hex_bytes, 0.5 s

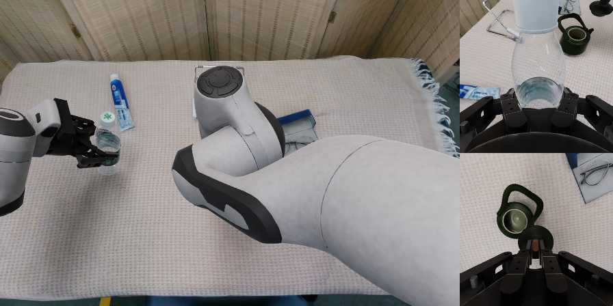R -24 704 284, -1 100 -1, 99 1 -14, 10. L -318 705 341, 58 78 25, 41 -1 -91, 57. Camera 852, -2 91 41, 100 2 0

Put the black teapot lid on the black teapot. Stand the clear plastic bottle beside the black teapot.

85A6BB800800800800FE98268ED85B7FAA3D806CE2
